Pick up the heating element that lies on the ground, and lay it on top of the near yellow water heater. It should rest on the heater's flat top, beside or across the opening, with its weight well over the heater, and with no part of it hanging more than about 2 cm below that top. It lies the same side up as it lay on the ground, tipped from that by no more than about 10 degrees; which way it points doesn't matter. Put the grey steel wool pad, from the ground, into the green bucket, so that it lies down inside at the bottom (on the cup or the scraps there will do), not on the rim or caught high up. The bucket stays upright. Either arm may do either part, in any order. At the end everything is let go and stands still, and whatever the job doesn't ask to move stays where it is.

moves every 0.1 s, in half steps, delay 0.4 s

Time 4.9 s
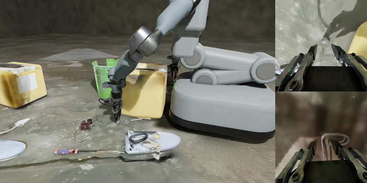C522 R598644692498600497459502591046e641494660 L468652491505600499531500595046e510523433

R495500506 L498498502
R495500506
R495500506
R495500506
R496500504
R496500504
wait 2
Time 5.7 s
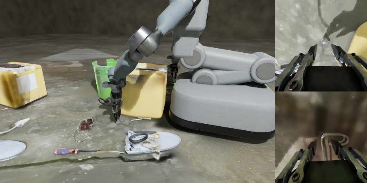C522 R598644692498600498459501591046e641494660 L468651491504600499531500595046e510523433

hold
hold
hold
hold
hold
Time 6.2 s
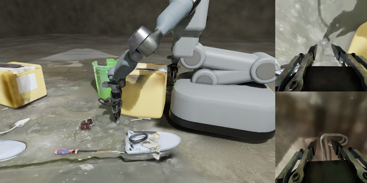C522 R597644692497600498459501591046e642494659 L468651491504600499531500595046e509523434

R517500506 L500508502
R535500512 L500516504
R556498518500498498500 L500524502
R566498524500496498500 L502528498e476494517
R572498526500494500500 L505528494e472488517
R571498528 L499524490
R556514522500498498500 L497518494
R536528516 L498514496
R512538503 L500510496e481488512
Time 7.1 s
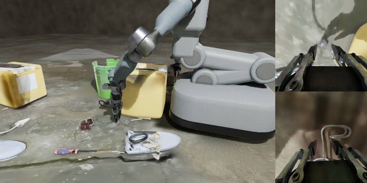C522 R607644696498600498457501590046e643492659 L468655493504600500531499595046e508523436

R506544497 L500510496e477484511
R499540494 L497504494
R498536496 L496502496
R498526498
R500518496 Le483486508
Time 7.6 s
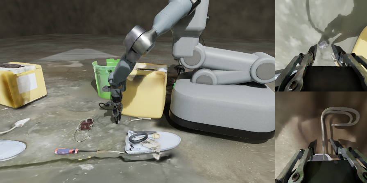C522 R617649700498600499455500589046e645497657 L468659493504600499531499595046e504522438

R500512496 Le479482510
R501510494 L496502496
R501504492498500500460 L498502496498500502460
R501500492498500500460 L500502498498498502460
R501500494498498500464 L502502498500500500464
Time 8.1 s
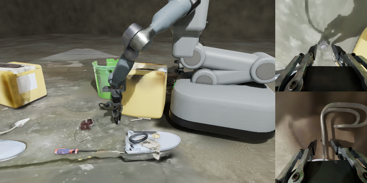C522 R617657700498600499455500589046e644505654 L468659492505600499531499595046e502520440

R498500496498498500483 L504502500500500500483
R496498498500500500494 L502502498498500500483
R496498498500500500494 L502502498498500500483
R498500498498500500494
L502502496
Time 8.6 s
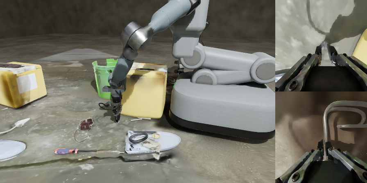C522 R617658700498600499455500589006e644506654 L467659492504600499531500595018e500519440

L502502496
hold
hold
hold
hold
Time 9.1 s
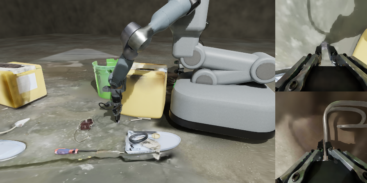C522 R617658699499600498455501589006e644505654 L467659492503600498531501595017e500519440

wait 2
R492466497 L500482500
R489434495 L500462500
R458404483502488502494 L490436503506500501490
R432394464502476502494 L483420510510498501490
R412396442498470502494 L475416509518496500490e505438456
R406402437498472502494 L472416513526494501490e509436455
R406402437496472502494 L468418502526492501490
R402400439496472502494 L472422503524494499490
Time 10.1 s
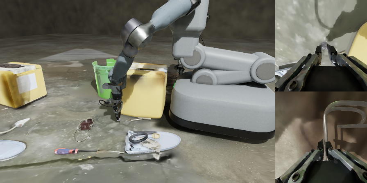C522 R614644698499600499452500588006e645492658 L468651491505600499530500595017e501514436

R400400440498474502494 L471420509526494499490
R398400440500474504494 L465416508526492501490
R400402438498472504494e518508484 L465418504526492501490
R402400441498472502494e509514493 L465418508526492501490
R398400444500472504494 L465418506526492501490
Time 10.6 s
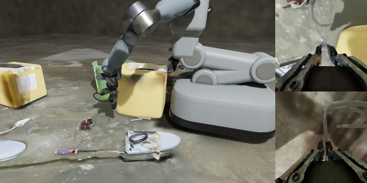C522 R592620685500600498432501573006e648478657 L463633492506598520525479595017e505501425

R396398444500470504494 L465418508526492501490
R402400441500470502494 L465420510526492501490
R402402441500470502494 L462420512526492501490e514468485
R403410431500470502494 L462422514526492501490
R404416425500470502494 L464426514526492501490
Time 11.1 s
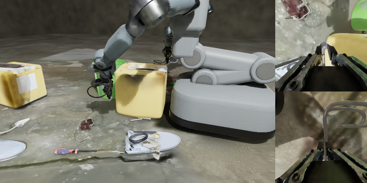C522 R567595669500600497416502554006e648478657 L456613494505590544517456588017e513491416

R407426411500468502494 L466428518526492501490
R408434407500468502494 L465428522526492501490
R415448398500468502494 L467432528528492499490
R417456394500468502494 L466434532528490499490
R425468385500468500494 L468440537526490499490
